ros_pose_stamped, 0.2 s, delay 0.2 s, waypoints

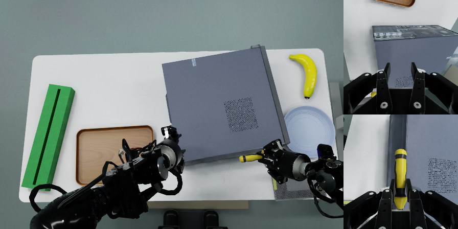R 339 -201 216, 29 43 -86, 90 19 40, 22. L 374 55 265, 37 -25 -90, 92 23 32, 45. Camera 211 45 1252, 25 3 -97, 0 -100 -3
right_pose: {position: {x: 0.3391, y: -0.2007, z: 0.2158}, orientation: {x: -0.576, y: -0.772, z: -0.268, w: 0.015}}
right_gripper: {position: 0.0220}
left_pose: {position: {x: 0.3739, y: 0.0554, z: 0.2651}, orientation: {x: 0.619, y: 0.752, z: 0.022, w: 0.228}}
left_gripper: {position: 0.0455}

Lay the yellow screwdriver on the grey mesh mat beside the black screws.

right_pose: {position: {x: 0.3364, y: -0.2062, z: 0.2145}, orientation: {x: -0.579, y: -0.770, z: -0.267, w: 0.017}}
right_gripper: {position: 0.0039}
left_pose: {position: {x: 0.3747, y: 0.0592, z: 0.2657}, orientation: {x: 0.620, y: 0.751, z: 0.025, w: 0.226}}
left_gripper: {position: 0.0456}
